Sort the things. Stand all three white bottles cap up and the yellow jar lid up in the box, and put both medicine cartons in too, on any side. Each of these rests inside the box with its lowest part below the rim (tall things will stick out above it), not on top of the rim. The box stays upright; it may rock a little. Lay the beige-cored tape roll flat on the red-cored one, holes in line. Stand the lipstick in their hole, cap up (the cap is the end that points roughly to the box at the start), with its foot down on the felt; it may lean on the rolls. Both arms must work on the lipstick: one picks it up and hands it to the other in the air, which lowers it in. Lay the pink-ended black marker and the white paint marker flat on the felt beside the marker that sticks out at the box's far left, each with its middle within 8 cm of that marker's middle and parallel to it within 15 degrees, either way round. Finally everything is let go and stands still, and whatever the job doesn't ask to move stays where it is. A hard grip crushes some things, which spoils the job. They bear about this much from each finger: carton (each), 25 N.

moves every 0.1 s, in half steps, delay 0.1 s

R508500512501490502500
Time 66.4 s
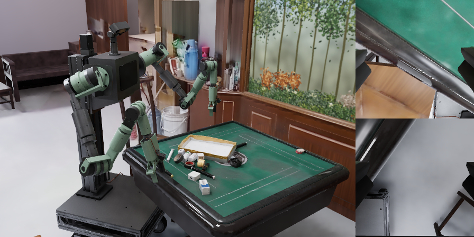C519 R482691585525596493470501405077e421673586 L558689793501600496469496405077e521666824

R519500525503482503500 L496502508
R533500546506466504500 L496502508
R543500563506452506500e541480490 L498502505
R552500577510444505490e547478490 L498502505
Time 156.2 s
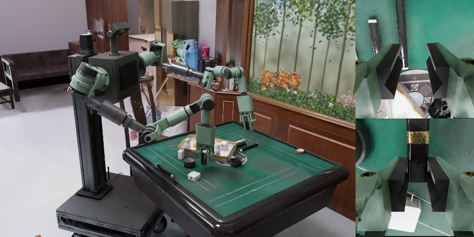C519 R536701644500600500591500459017e469651628 L605683716518596478559471424024e552615800

hold
hold
R497498503508496499500 L487496494499510498500
R492496507517492500500 L475492488499520496500
R484490514530488502500 L450488477495534491500
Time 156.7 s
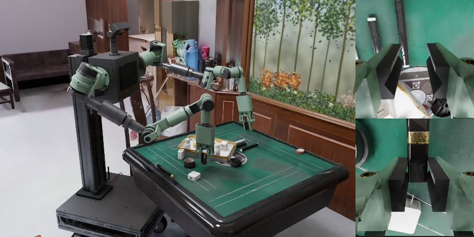C519 R536700645500600505592502461017e469651627 L603683714517596476554471421024e552616802

R480486522543484502500 L428486470493546487500
R476484523553482501500 L413484465493556486500
R473482526557480499500 L408482460492562484500
R471482527558480497500 L407482458491560480507
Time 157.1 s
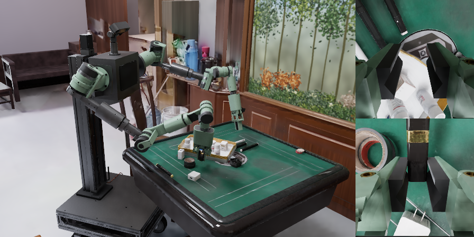C519 R531697650497592538597513477017e466654621 L586679707516593466517463408024e552620808

R471480527560480496500 L405482457490560478507e488534515
R471480525559482494500 L405482459490560476508e488536508
R473478526561486492500 L406482456489558474505
R474480524554488492500 L404482455490556472506
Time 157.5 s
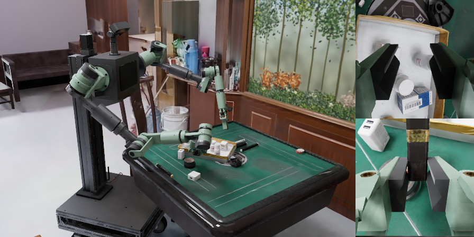C519 R525692656492566574599513499017e461657614 L566675698512587452467458415030e550625812

R478482521550490491500 L405482457489556470505
R484488514536494494500 L404482455487556469500
R489492510522496497500 L405484453486554467500e485528486
R496494506511498496500 L407486452487552464500e482532479
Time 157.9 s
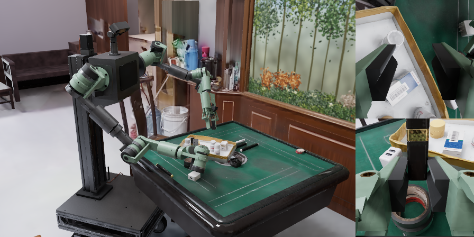C519 R520690660489540591599506509017e458660611 L545671688509580440425466443034e549629811

L406488450487552464500
L415492451486546465500
L425496454487540469500
L448500465491530475500
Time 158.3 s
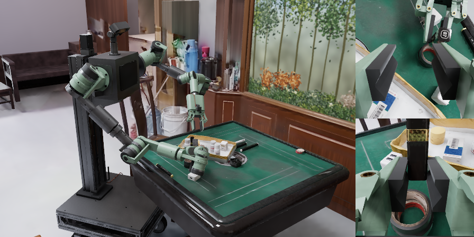C519 R520689661489537592599505510017e458660611 L526669678506571430403486478034e546633807

L468502475495518485500e488518483
L485502488497508492500e488516491
L495500498
hold
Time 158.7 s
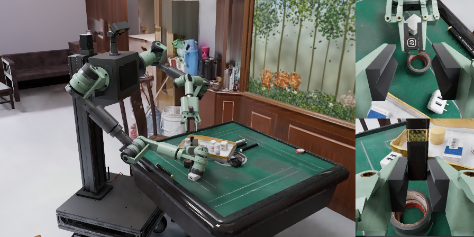C519 R520689661489537592599505510017e458660611 L519669673503568426400496492034e544636803

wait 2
L503512490
L504522482501500502500
L504534469
L503540461
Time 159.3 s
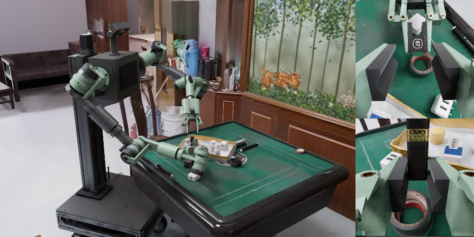C519 R520689661489537592599505510017e458660611 L520672670504568427401495491034e543637802

L498530471
L498518482
L499506492498500501476
L501500497498500501476
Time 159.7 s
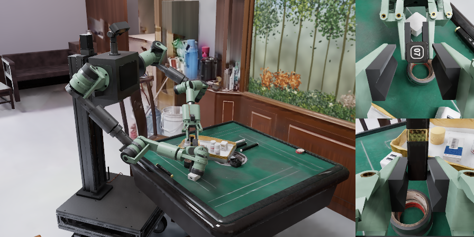C519 R520689661489537592599505510017e458660611 L520678665503568427401495491030e541639799

L500500500500500500483
L500500500500500500494
L500500500500500500494
L500500500500500500494
L500500500500500500504
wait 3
R500500500500500500517
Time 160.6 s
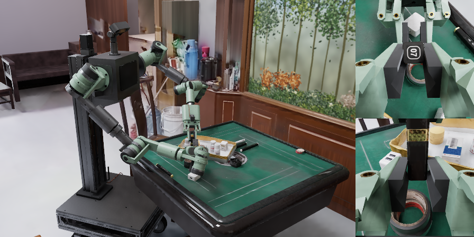C519 R520689661489538592599505510017e458660611 L520678665503568426401495491016e540640799

R500502500500500500517
R500502500500500500513
hold
R500496489 L495500493511500500500
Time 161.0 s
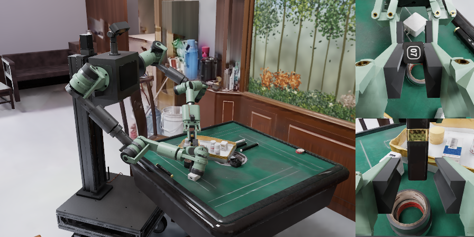C519 R520689661489538592599505510032e458659611 L520678665503568426401495491016e540638797

R503492478 L493502486521500499500
R509488459492500501500 L484502474534502499500
R514482444485500499500 L479508469546502499500
R528482435466500495500 L483516474539500497500
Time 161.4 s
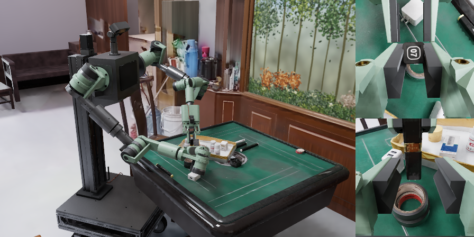C519 R522687654489540591599505510032e460657607 L519680662503582442401497490016e541629783

R536486428451500494500 L487526481529500498500
R541488430445500494500 L490526491515500501500
R541492437440500493500 L496518495
R533492455456500494500 L499510498
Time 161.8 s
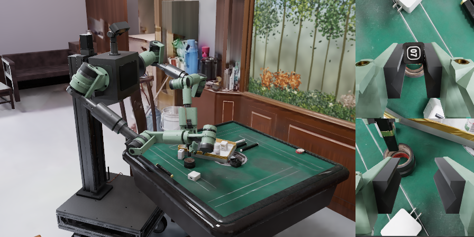C519 R529684639492571570600504508032e466649603 L516685658504590457401499490016e536619767

R521496469471500497500
R509500484487500498500
hold
hold
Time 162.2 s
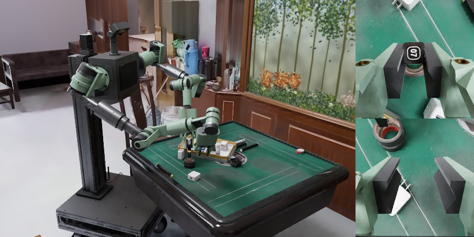C519 R533683634493583556600503508032e470644603 L516686658504591458401499489016e535620767

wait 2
L499504503
L499510504501502497500
L499522504
L497532503
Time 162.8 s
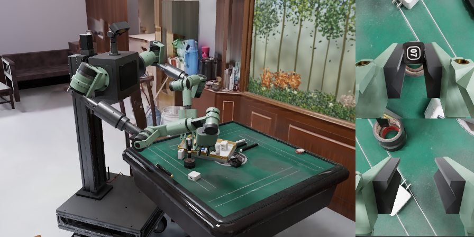C519 R533683634493583556600503508032e470644603 L516687659504591458401500490016e535621767

L499536503
L500538500
L498532501
L499526503
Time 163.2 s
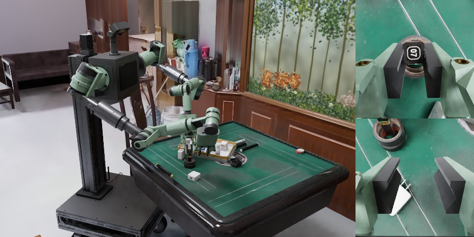C519 R533683634493583556600503508032e470644603 L516695659505591458401501490016e534625768

L500516500
L500508500
L500504500500500500520e503488497
L500502500500500500520e506486498
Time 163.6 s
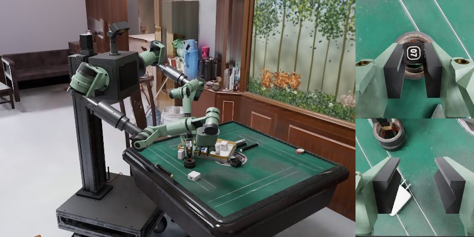C519 R533683634493583556600503508032e470644603 L516698659504591458400501490018e534626769

L500498500500498500516
hold
hold
hold
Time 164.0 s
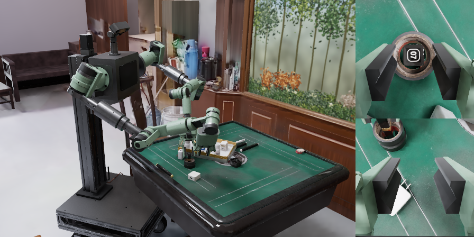C519 R533683634493583556600503508032e470644603 L516698659505591458401500490034e534625768

hold
L501492502
L499482503
L498466511
L495452521
L487446543500500500521
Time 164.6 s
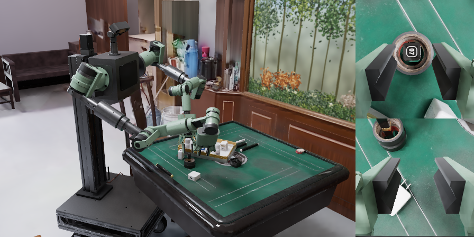C519 R533683634493583556600503508032e470644603 L515693661505591458401500490034e536623770

L481444560500500500521
L475450579500500500529
L468454592500500500518
L470462589500500500511
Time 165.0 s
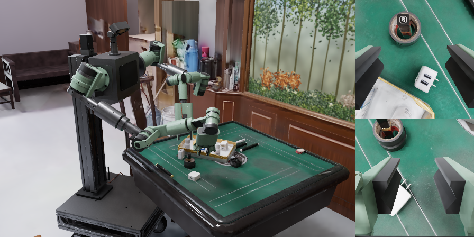C519 R533683634493583556600503508032e470644603 L509681675504591458401500490063e542620777

L471470580e511518538
L480480558e502520525
L483488538
L494494519
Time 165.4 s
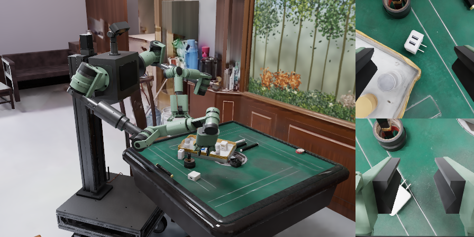C519 R533683634493583556600503508032e470644603 L504675690504591458400500490068e544622784

L499498504
hold
hold
hold
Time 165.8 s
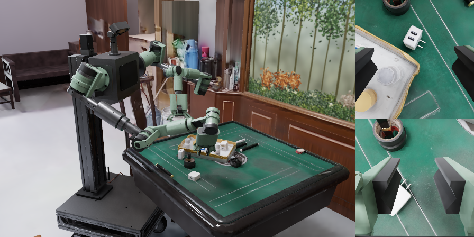C519 R533683634493583556600503508032e470644603 L503675692504591458400500490068e545622785

hold
hold
hold
hold
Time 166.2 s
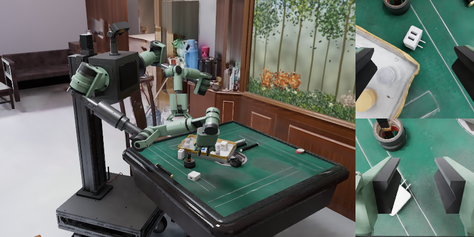C519 R533683634493583556600503508032e470644603 L503675692504591458400500490068e545622785

hold
hold
hold
hold
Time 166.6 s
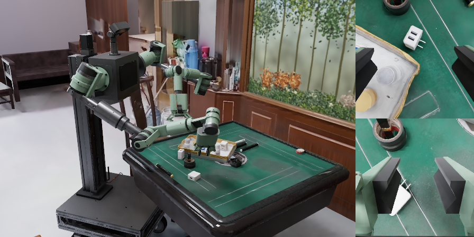C519 R533683634493583556600503508032e470644603 L503675692504591458400500490069e545622785

hold
hold
hold
hold
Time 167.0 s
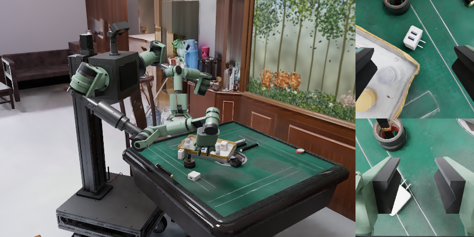C519 R533683634493583556600503508032e470644603 L503675692504591458400500490068e545622785

done
